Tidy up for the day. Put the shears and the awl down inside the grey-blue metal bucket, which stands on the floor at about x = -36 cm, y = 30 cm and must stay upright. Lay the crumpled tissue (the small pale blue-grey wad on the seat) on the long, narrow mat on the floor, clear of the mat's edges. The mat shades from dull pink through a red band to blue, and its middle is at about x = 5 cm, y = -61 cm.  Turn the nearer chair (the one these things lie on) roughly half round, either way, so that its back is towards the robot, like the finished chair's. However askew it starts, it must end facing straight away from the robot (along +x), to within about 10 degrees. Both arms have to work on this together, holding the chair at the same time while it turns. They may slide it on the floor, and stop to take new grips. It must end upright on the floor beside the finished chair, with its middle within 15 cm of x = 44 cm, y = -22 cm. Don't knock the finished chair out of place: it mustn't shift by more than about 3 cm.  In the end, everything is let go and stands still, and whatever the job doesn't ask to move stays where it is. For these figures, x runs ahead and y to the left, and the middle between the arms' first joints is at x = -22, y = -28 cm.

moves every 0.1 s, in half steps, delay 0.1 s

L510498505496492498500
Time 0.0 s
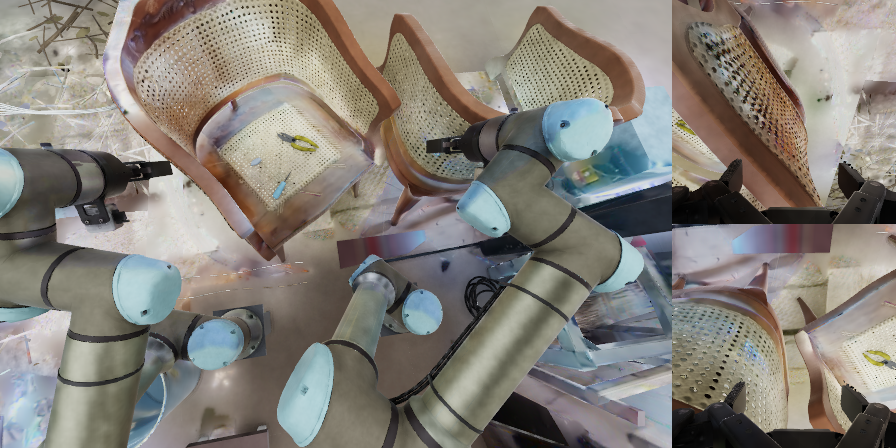C574 R576638335494588547401500488088 L412636312495587549401502486088

L520494507492484494500
L539490516487470489500
L549488521483460487500
L566488532477446487500
L574488534475438487500
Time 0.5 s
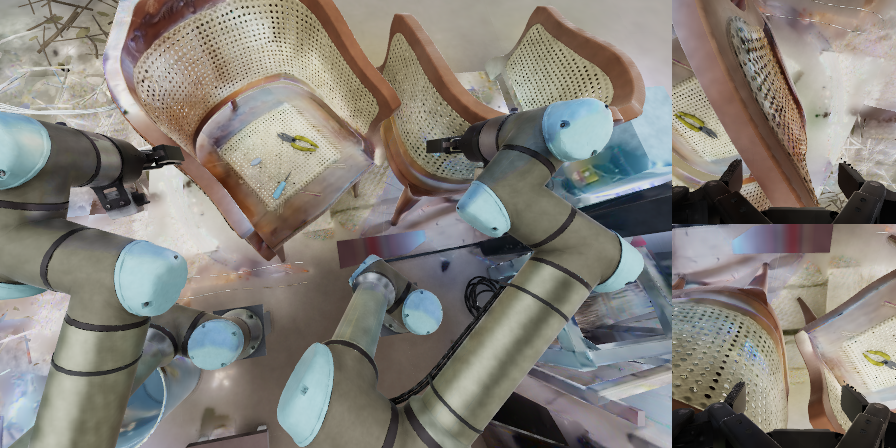C574 R576638335494588547401500488088 L419634315492592539406506466088

L582494541475430489500
L584500543474426493500
L585516551476420497468
L587526555476418499468
L587546559480414503470
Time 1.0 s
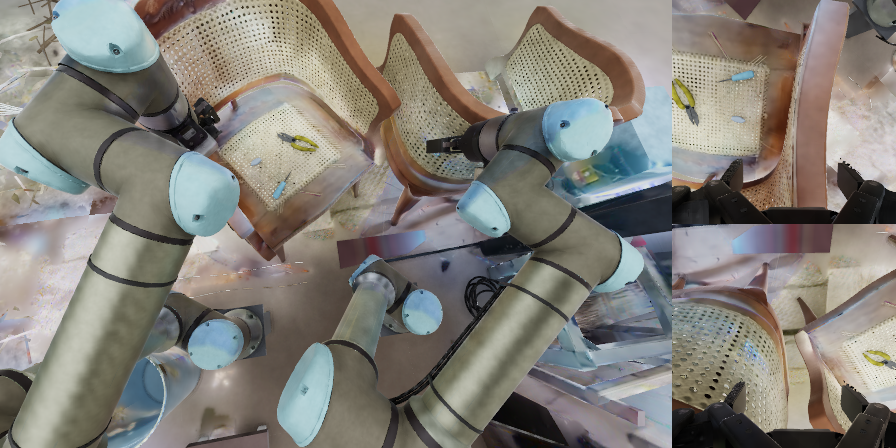C574 R576638335494588547401500488088 L437635324483598513441500419078

L585558563480414505487
L580576565483414511500
L578582569483416513500
L576594568485416519500
L576600570487416521500
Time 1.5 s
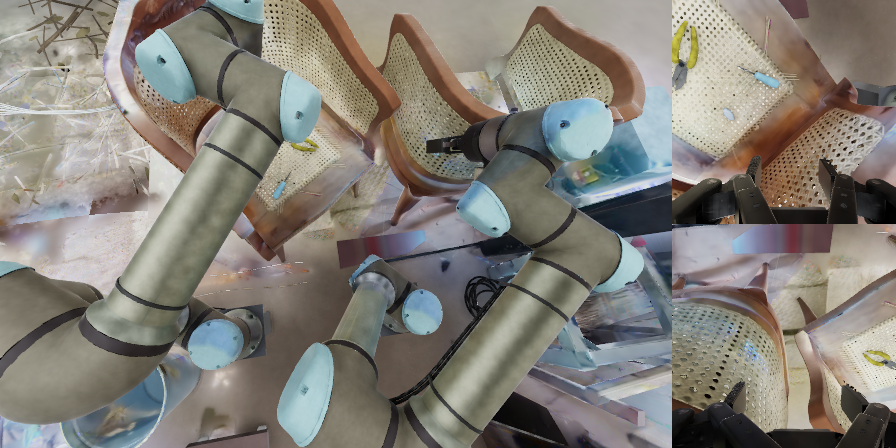C574 R576638335494588547401500488088 L456650339477596485505485401056

L572610568488418527500
L572614568488418531500
L565624562488422535500
L563630556488426537500
L546634535490438537500
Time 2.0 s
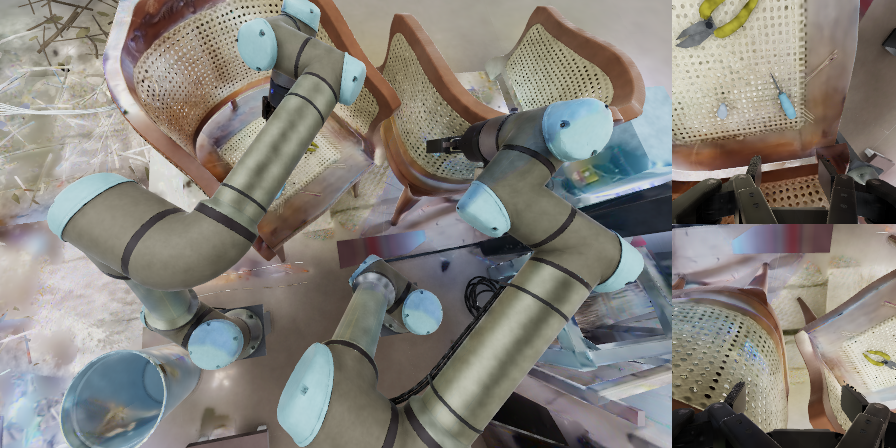C574 R576638335494588547401500488088 L471675354474588460566486426056

L537636522492446536500
L513626491495464526500
L497614474495478518500
L486580463498492508500
L488554471
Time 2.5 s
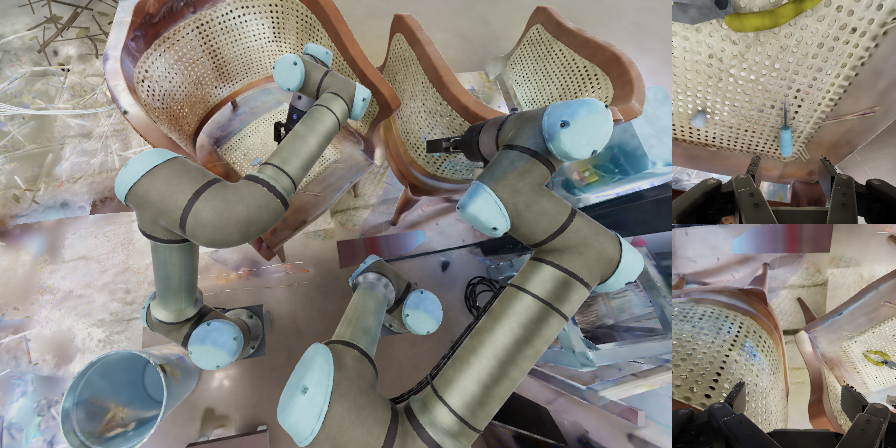C574 R576638335494588547401500488088 L476703354471579446588500452056

L493524484
L496508492
hold
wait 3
L494516492500498498500
L487532481
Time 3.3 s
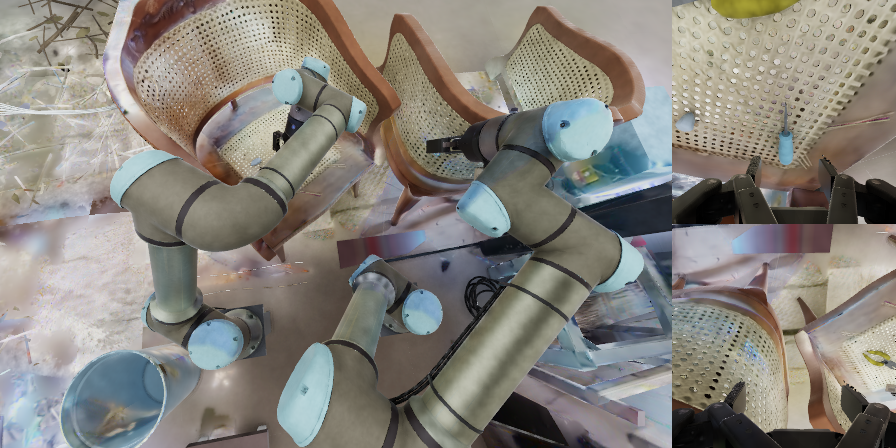C574 R576638335494588547401500488088 L474708351471579446588500453056

L478558463500496500500
L473570454
L475566454500496500500
L480554465
L487534475
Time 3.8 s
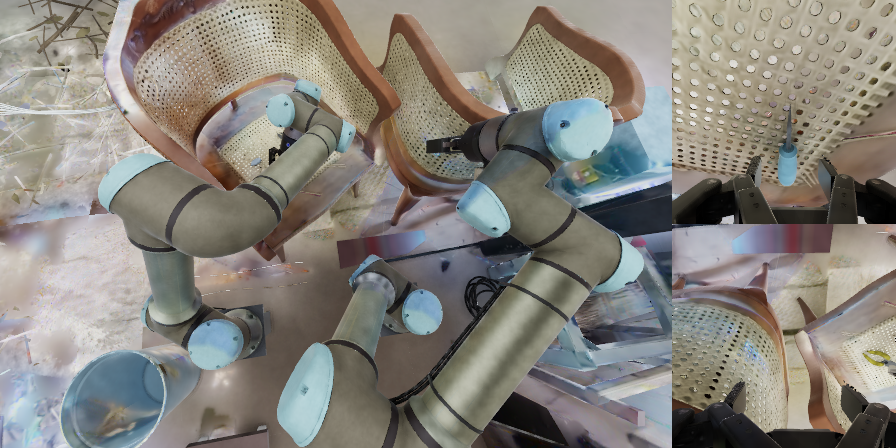C574 R576638335494588547401500488088 L470721343472579445589500455056

L489528481
L495512490500500500460
L496506496500500500460
L500500500500500500460
L500500500500500500462
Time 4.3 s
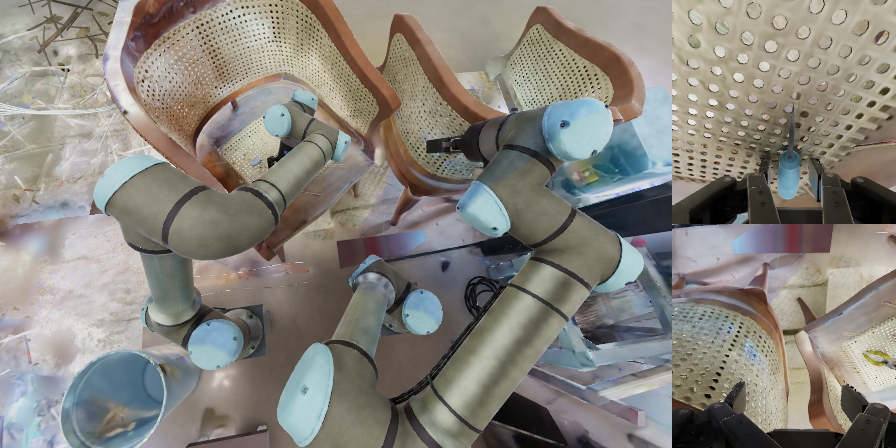C574 R576638335494588547401500488088 L468725340473579445589500455031

L500500500500500500477
L500500500500500500478
L500500500500500500478
L500500500500500500478
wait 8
L500478500
L500456500
L500414496500498500490
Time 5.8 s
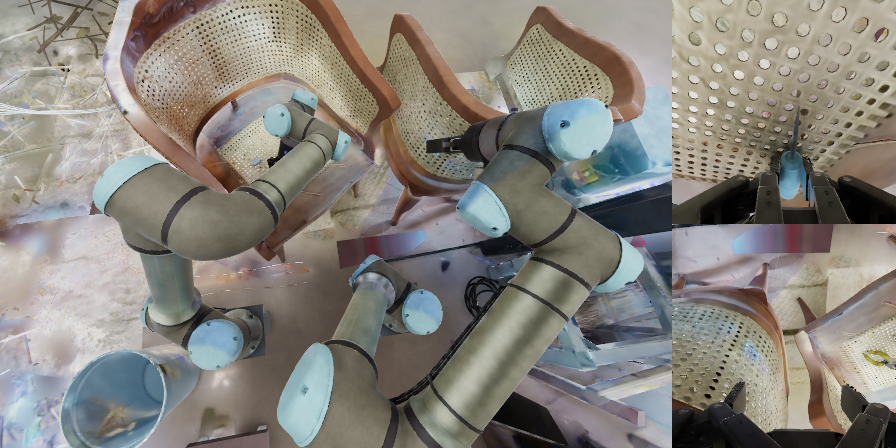C574 R576638335494588547401500488088 L468723340472579445589500455022

L498390492500496500490
L497360482500492498490
L495348476500490496490
R484504503498504502500 L494340466500486494490
R467510508496510504500 L492342461502484494490
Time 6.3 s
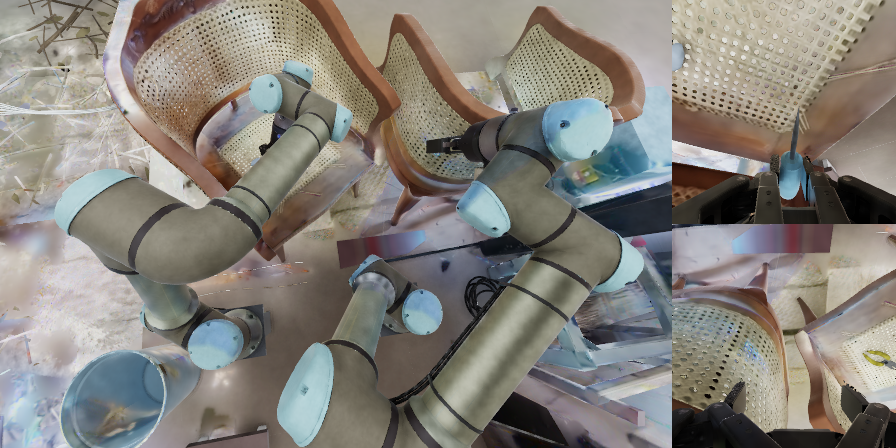C574 R576638335494588547401500488088 L467696336476579444591499460022

R433520516492518508500 L491346453502482494490
R413528519489524511500 L489346451500482494490
R382534525485532515500 L483350443498480494490
R372538529485536515500 L479352439500480494490
R356542534483540515500 L468362424502480492490
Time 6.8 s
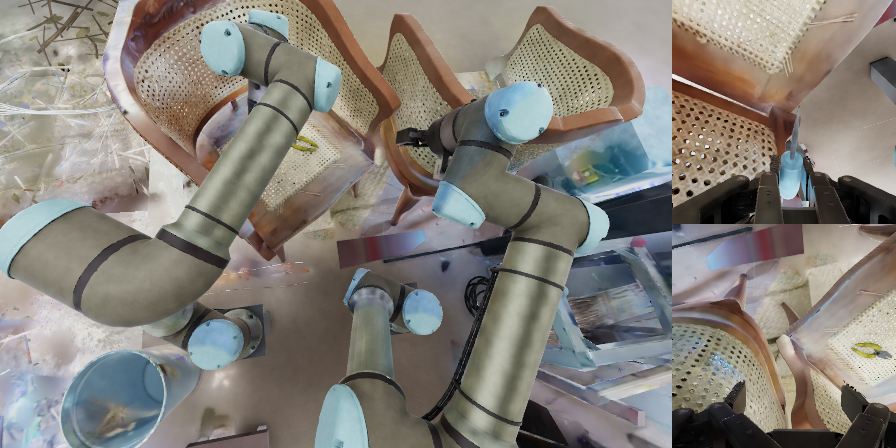C574 R558643339495591541400492505088 L464661325488580441596494473022

R354542534483542513500 L461370418503480490490
R350542534481544513469 L444400401503482486490
R350542534483544513468 L432424394505484486490
R348544535483546513470 L415464381507488484490
R348544535483546511487 L407486379509488484490
